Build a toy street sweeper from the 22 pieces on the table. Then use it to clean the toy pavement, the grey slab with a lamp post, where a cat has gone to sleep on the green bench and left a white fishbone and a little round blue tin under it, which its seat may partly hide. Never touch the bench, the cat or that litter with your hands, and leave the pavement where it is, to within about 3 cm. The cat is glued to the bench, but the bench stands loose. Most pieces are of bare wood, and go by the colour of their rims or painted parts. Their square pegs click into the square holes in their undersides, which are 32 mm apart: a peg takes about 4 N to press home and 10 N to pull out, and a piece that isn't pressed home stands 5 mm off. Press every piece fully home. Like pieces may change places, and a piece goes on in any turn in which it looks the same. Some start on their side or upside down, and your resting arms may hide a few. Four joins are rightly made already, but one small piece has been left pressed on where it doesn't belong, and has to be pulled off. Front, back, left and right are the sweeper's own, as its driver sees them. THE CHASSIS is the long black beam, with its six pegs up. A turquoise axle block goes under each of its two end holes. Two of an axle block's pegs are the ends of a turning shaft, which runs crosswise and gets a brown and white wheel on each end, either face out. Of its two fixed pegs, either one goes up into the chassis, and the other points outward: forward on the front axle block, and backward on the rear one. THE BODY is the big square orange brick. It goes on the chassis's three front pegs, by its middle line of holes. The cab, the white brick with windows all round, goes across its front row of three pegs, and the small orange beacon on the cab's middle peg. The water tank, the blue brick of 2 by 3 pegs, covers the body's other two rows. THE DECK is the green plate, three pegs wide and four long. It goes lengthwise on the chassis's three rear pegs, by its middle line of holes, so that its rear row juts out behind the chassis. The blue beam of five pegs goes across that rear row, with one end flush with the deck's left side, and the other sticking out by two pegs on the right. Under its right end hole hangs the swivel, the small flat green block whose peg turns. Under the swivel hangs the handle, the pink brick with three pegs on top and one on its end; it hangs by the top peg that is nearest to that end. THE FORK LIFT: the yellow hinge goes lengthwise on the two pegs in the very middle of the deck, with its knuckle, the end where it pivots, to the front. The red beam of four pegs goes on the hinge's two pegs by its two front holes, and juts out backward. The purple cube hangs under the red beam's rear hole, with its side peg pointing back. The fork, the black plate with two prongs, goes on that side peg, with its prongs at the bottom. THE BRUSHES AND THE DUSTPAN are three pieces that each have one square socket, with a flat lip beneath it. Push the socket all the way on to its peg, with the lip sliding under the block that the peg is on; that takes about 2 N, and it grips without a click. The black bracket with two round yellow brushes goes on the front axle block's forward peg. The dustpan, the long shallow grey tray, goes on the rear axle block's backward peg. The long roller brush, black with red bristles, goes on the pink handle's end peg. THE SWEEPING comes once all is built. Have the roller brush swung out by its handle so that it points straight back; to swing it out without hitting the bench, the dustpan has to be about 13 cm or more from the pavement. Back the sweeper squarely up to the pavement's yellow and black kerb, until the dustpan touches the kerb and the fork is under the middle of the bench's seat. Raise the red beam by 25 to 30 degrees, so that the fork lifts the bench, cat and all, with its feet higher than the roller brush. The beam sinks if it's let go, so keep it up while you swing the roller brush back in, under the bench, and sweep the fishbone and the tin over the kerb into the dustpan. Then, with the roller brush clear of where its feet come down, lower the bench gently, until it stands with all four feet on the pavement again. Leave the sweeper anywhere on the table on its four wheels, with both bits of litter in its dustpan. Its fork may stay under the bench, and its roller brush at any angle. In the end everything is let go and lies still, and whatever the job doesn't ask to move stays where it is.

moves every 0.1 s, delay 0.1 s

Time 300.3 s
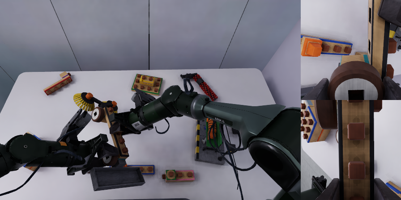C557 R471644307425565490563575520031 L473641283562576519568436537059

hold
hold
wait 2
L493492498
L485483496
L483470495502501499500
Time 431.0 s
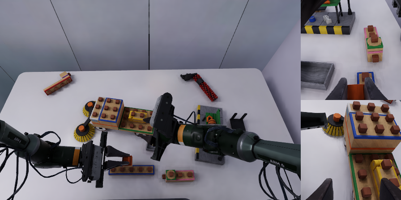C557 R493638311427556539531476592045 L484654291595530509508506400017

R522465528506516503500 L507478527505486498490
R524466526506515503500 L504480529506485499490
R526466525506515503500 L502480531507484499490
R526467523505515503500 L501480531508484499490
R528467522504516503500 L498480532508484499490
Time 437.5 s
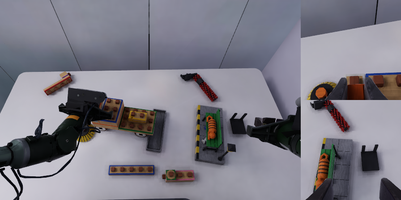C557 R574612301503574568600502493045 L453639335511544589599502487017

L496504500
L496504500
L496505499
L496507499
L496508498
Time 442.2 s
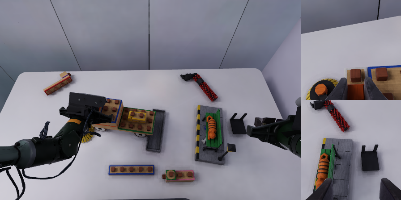C557 R574612301503574568600501493045 L452643335510545589599503488016

L501496502
L501496502
L501496502
L501496501
L501496502
L501497502
L501497501
L500497501
L500497501
L500497501
L500497501
L500497501
L500498501
L500498501
L500497501501500499516
L500498501501500500516
L500498501501500500512
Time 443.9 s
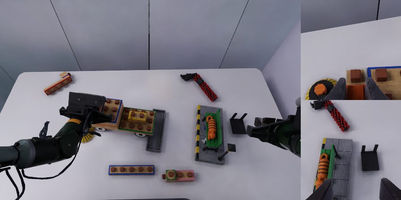C557 R574612301503574568600501493045 L452641335510543590599501489024

L500508498498501502500
L500512495496502503500
L500512495496502502500
R498498515498497499500 L500512496497501502500
R495496529497493499500 L499511496497501502500
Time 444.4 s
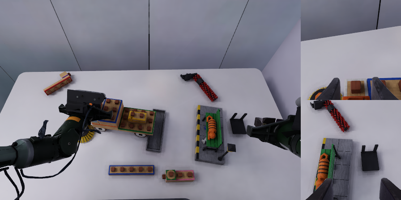C557 R574612301503574567600501494045 L452639336510541591599501489031

R493494540496491499500 L499508497
R492494545497490499500 L498501491
R491496548497489499500 L497496485
R491498547498489499500 L496491481
R491501547498490500500 L498484483500500497500
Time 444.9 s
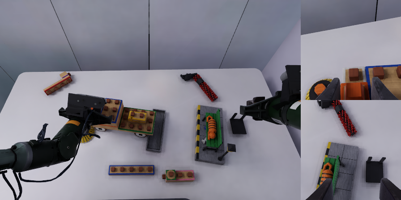C557 R572612316498579561600499505045 L452641332511544589599503487031

R491505547498491500500 L500479486500501494500
R492506546499491500500 L502477488500502493500
R493509545499491500500 L505472491500505491500
R493511545499491500500 L508468494500508489500
R493512544499492501500 L508465496500509488500
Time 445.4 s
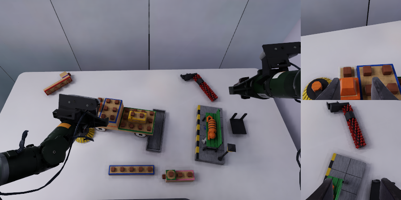C557 R569616333491583555598499517045 L453633327518543588598495482031

R494515543499493501500 L506461496500509488500
R494518543500493501500 L503458494500509490500
R494519541500493500500 L501459493500509491500
R494521540500493500500 L494464490499507495500
R494523540500493500500 L489468487497506498500
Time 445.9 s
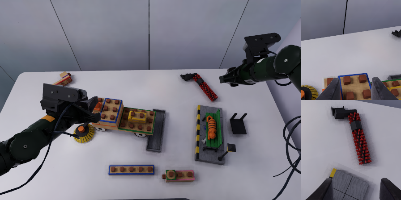C557 R566626350485585550596500528045 L455620324536542583593481469031

R495523538500494501500 L485471486497504500500
R495526536500494501500 L479476483496501502500
R495528535500494501500 L472481481495498505500
R495528534500495501500 L469485481494497506500
R496529532500495500500 L465489480493494507500
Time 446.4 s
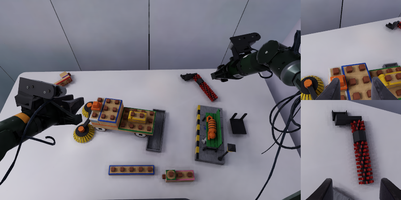C557 R565637361481587546594502535045 L448613317537549579593482467031

R496530531501495500500 L463491478493492507500
R495531530501495500500 L460493478493491508500
R495534528501495501500 L459495478493489508500
R495534527500496501500 L462497478494488507500
R496532524500496501500 L465497479495489506500
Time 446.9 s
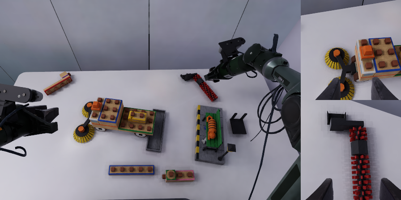C557 R563651372478588542591503542045 L432613307522562575597490479031

R497522518501497501500 L475496486497491504500
R498518515 L480495488498493503500
R498516513502498500500 L483494490499494503500
R499515513 L484494490499493502500
R499514511 L486494492500494502500
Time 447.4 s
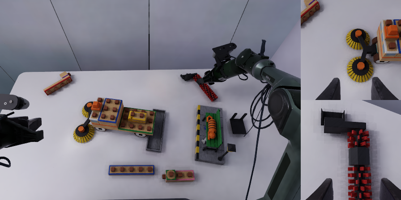C557 R562662377476588540589504545045 L423615300510569572599496490031

R498511510501499501500 L488494493501495501500
R498508509 L490493495501496501500
R498507509 L492494495501496501500
R498507508501499501500 L493494495501497501500
R498507507 L492494496501497501500
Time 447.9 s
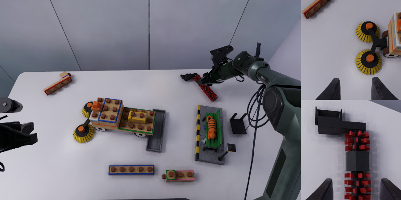C557 R562666379475588540589504546045 L418615297503572570600499497031

R499506507 L494494496501497501500
R499504506 L496493498
R499501505 L499492500
R499499505 L500491501503500499500
R500499505 L500491501503500499500
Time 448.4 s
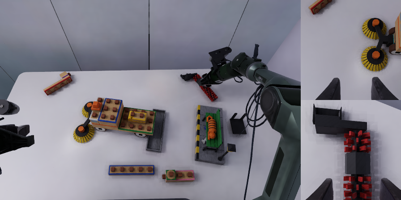C557 R561669379475589539588505547045 L416615295500572569600500500031

R500499505 L500491501503500499500
R500499505 L501493500
R500499503 L502496500
R500499502 L501498500
hold
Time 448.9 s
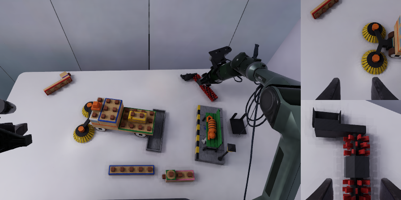C557 R561668380474588540588504547045 L416613296500570571600500499031

hold
hold
hold
R498508504
R496514508
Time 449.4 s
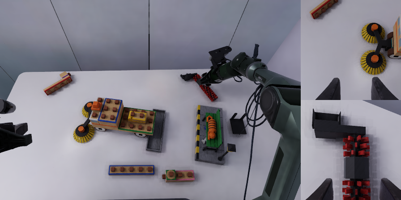C557 R561668381474588540588504547045 L416613296501570571600499500031

R495515508500501499500
R494514507
R495511506
R497509505
R498509504
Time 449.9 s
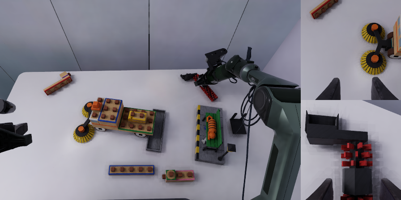C557 R559674384475588541588504547045 L416613296501570571600499500031

R498506503
R498506503
R498506503
R498507504
R498506502
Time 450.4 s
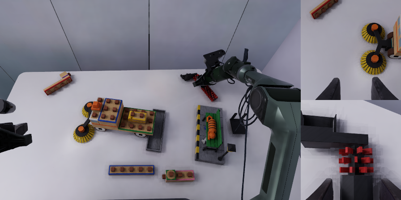C557 R559677385475588541588503547045 L416613296501570571600499500031

R498503501
hold
hold
hold
hold
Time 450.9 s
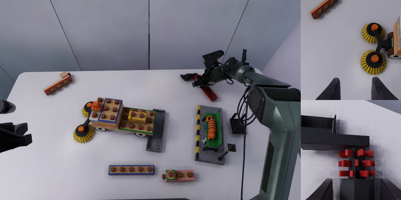C557 R558678386475588541588503546045 L416613296501570571600499500031

R500500500500500500460
R500500500500500500460
R500500500500499500469
R501500499500500500470
R501500499500500500470
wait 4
L512499509498507501515
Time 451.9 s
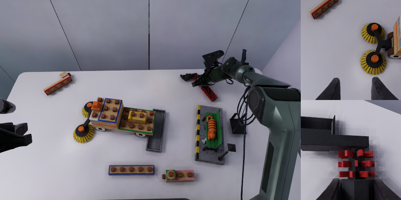C557 R558678386475588541589504546031 L416613296501570571600499500031

L524497519496513502515
L526498520495514502508
L530501521494515502500
L534502522494516503500
L533503521495515503500
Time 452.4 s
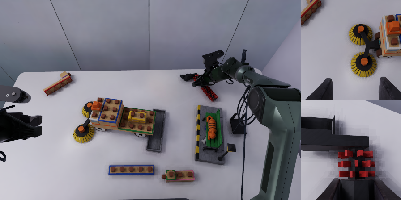C557 R558678386475588541589504546031 L424612302509574566599501485046

L536504520495515503500
L538505519495516503500
L539505519495516503500
L540508516496516503500
L543511514495516503500
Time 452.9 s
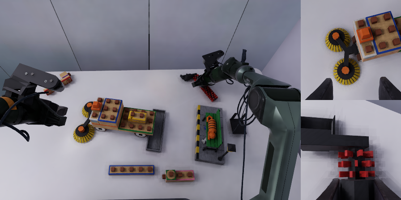C557 R558678386475588541589503546031 L438613311519580557593503464046

L545511512496516503500
L532507509498511502500
L532509507498511502500
L537510506498512502500
L544513507497514503500
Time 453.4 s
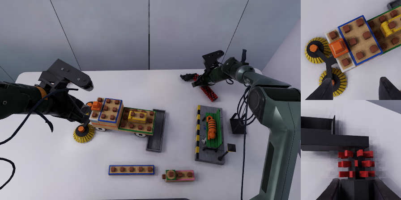C557 R558678386475588541589503546031 L452617315525584548585504448046

L534510505498511502500
L534511502498510502500
L538513500498511502500
L545516500497513503500
L534513500498510502500
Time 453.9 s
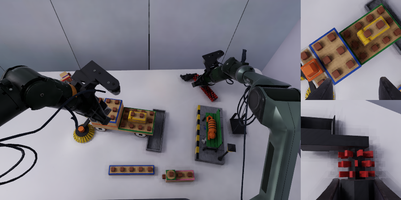C557 R558678386475588541589503546031 L466621316529587540576504435046

L533514498498511502500
L536516495498511503500
L543519493498513503500
L533515494499510502500
L531516492499510502500
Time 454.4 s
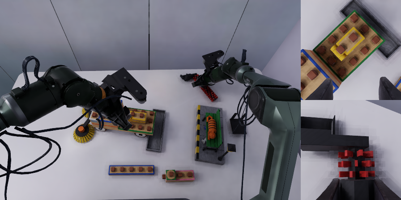C557 R558678386475588541589503546031 L480627316531590532565505424046

L534517491499511502500
L541520488498512503500
L532516490499509502500
R500492500 L531517488499509502500
R500485500 L532519486499510502500
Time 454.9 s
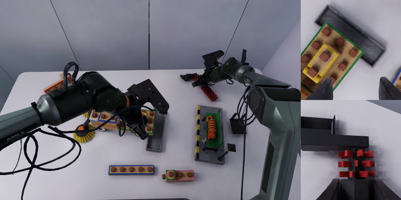C557 R558678386475588541589503546031 L492633312531592525554505416046

R500479500 L537522483499512503500
R500480501 L529518486499510502500
R510479500500500499490 L528518484499509502500
R519479498501501498490 L529520482499510502500
R526477497501501497490 L534523478499511503500
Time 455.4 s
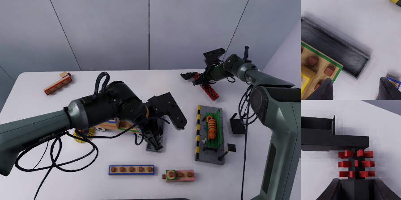C557 R558674384475588539589505546031 L503640308531593519542505410046

R523481498501502498490 L527519483499509502500
R528484494500502497490 L526519481499509502500
R533487489499502497490 L526521479499510502500
R539486486499502497490 L530525474499511503500
R532488490499502497490 L523520478499509502500
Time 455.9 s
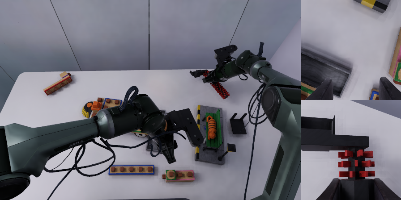C557 R569668382478589540590503543031 L514648301529595514530504405046

R532487489499501497490 L522520477499509502500
R533487486499501496490 L523522475499509502500
R535486483499501496490 L526524472499510502500
R530488486499501496490 L521521476499508502500
R526489488499501497490 L517518479500507502500
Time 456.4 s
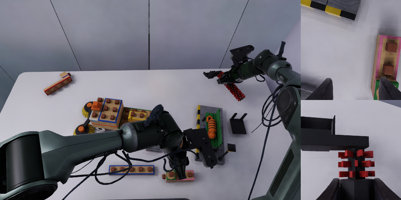C557 R583664377482590539592502539031 L523657292527596508518504402046

R522491488 L514515481500506501500
R519491488499500497490 L513514482500506501500
R517492490 L511514484500506501500
R514492492 L510512487500505501500
R512493494 L508510488500504501500
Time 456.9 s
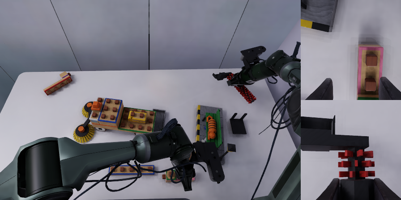C557 R590662372484591538593500537031 L528662286525597506511503401046

R511494494500500498490 L508508489500504500500
R510494495 L507508489500503500500
R510494495 L506508490500503500500
R510493495 L507508490500503500500
R508494496 L506506492
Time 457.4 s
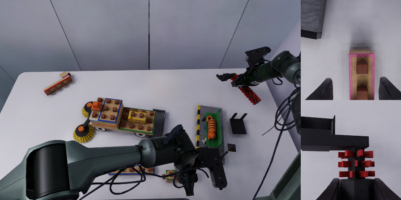C557 R594661370485591538593500536031 L529664284524597505507503400046

R506495498 L505505493
R504496499 L504504494
R503496499 L503503495
R502496500 L503503496
R502496500 L503503496
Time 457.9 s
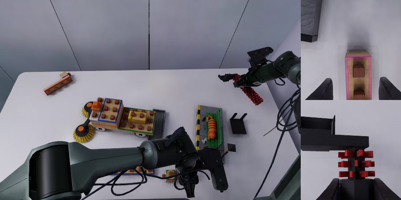C557 R595661370486591538593499536031 L530665283524597505506503400046

R502496500 L502503496
R502496501 L501502497
R502497501
R501498501
R501498502
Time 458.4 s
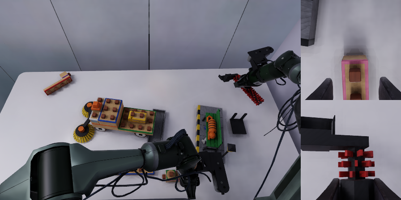C557 R595660369486591538593499537031 L531665282525597504505503400046

R501499501
R500499501
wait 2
L501510500
L503517501
L504519501500500501500
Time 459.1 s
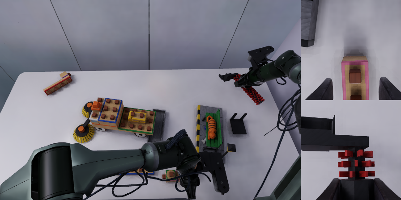C557 R596660369486591538593499537031 L531667282525597504505503400046

L503517500
L504513501
L505509501
L506507501
L505504501
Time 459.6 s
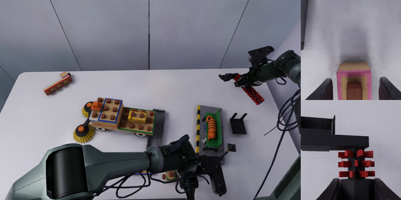C557 R596660369486591538593499537031 L532675282523597504505503400046

L505504501
L505504502
L506505502
L505502502
L504499501
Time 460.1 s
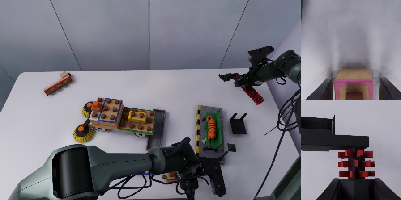C557 R596660369486591538593499537031 L532678282523597504505503400046

L504497501
L504496501
L503497501
L503497501
L503497502500500499460
L502497501500500500460
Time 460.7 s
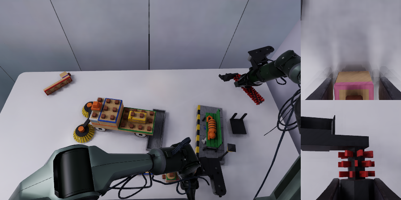C557 R596660369486591538593499537031 L533678282523597504505503400039

L501498501500500500469
L499500500500500501470
L498500500500500501470
hold
hold
hold
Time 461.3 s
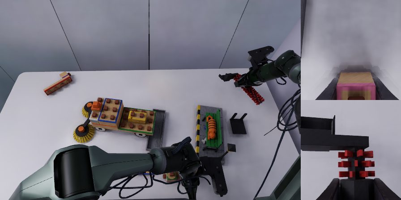C557 R596660369486591538593499537031 L534677282524597504505503400031

hold
hold
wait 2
L500488500
L500476500
L496471504499494500490
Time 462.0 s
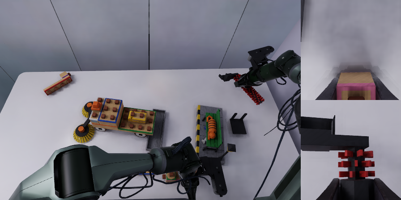C557 R596660369486591538593499537031 L533677282523597504505503400031

L494469508498489499490
L489474513497482499490
L485480517497478500490
R506490491499498495490 L481485518496475501490
R512480482498496491490 L478489518495474501490
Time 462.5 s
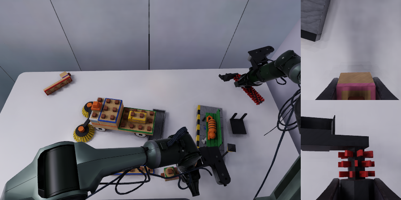C557 R596659369486591538593498537031 L530667284522597504523499403031

R507472473497494490490 L476490517495474502490
R499470469495494491490 L476490517496473501490
R487473468494495493490 L477491516496474501490
R479476469494495495490 L477491516496474501490
R481488479495496497490 L484494512497482501490
